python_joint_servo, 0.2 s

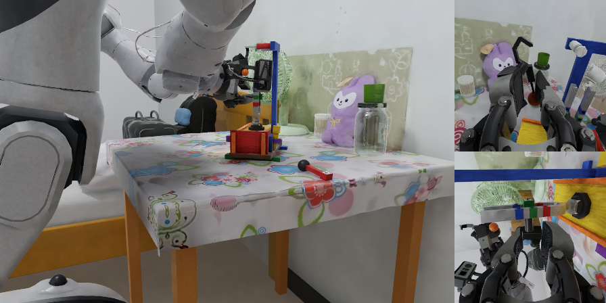R joints -35 -52 -11 -111 51 -6 -53, 408 9 167, 84 47 -26, -19 -20 -96, 21. L joints 49 -41 -8 -95 25 15 53, 467 133 249, 84 -48 27, -52 -84 13, 9. Camera -22 -813 207, 41 89 -20, 91 -42 0
right.servo_j([-0.614, -0.900, -0.186, -1.938, 0.890, -0.100, -0.926])
right.gripper.move(0.021)
left.servo_j([0.856, -0.708, -0.137, -1.654, 0.431, 0.269, 0.925])
left.gripper.move(0.009)

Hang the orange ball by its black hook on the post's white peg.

right.gripper.move(0.022)
left.servo_j([0.777, -0.813, -0.143, -1.499, 0.581, 0.181, 0.907])
left.gripper.move(0.000)
